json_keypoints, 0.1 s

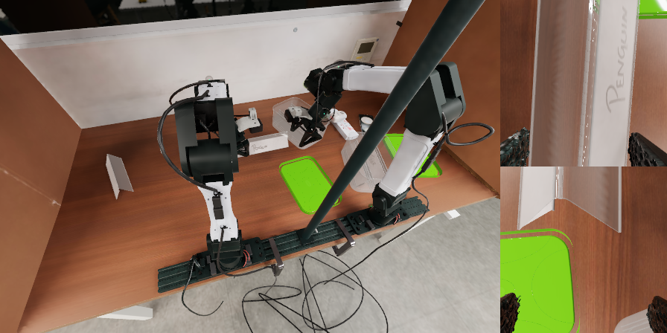R 321 -84 139, 1 47 -88, 100 -2 0, 82. L 318 124 140, -3 -43 -90, -100 -2 4, 61. Camera -168 234 667, 59 -16 -79, -26 -96 0
{"right": {"points": [320.6, -141.0, 244.2, 270.2, -83.3, 138.7, 372.4, -85.3, 138.3]}, "left": {"points": [321.8, 175.4, 248.7, 277.7, 123.4, 142.0, 358.7, 125.0, 138.5]}}

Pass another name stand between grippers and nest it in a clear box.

{"right": {"points": [322.1, -138.8, 245.8, 270.3, -79.1, 142.0, 372.6, -79.2, 141.3]}, "left": {"points": [321.5, 176.1, 260.8, 282.4, 120.3, 154.7, 359.9, 121.2, 154.0]}}
